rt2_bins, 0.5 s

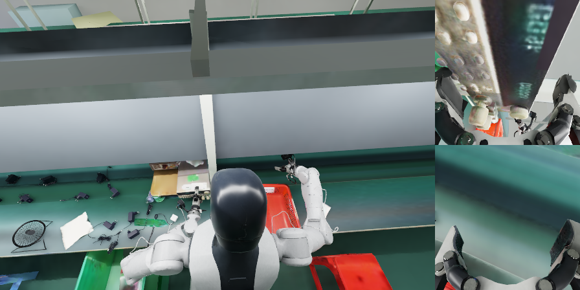R 555 -443 158, 74 31 -60, 38 -93 -2, 120. L 393 172 149, 98 -12 -12, 12 0 99, 116. Camera -90 42 1258, 62 -2 -79, -6 -100 -3

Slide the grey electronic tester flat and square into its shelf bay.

0 128 128 128 128 128 128 0 134 129 128 128 128 127 12
